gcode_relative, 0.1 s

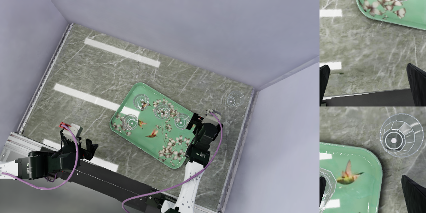R 434 -331 131, 75 -4 -66, -4 -100 1, 86. L 169 129 216, 69 -14 -71, 0 -98 20, 86. Camera 281 -163 1121, 16 6 -99, 35 -94 0

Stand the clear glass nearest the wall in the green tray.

T1 G91 G1 X8.1 Y-6.6 Z-0.7 A0.0 B0.1 C-0.7 S86.4
